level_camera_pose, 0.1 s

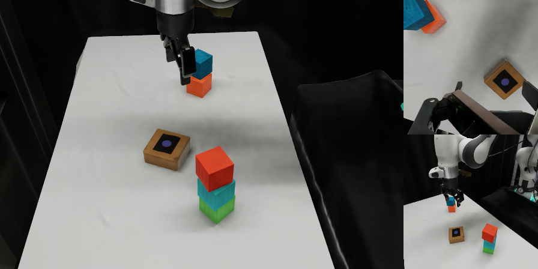R -52 520 738, 1 100 4, 39 4 -92, 84. Camera 709, 0 70 72, 100 0 0
R487630435501600504539504408084

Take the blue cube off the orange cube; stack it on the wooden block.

R490629442499600502548502412084
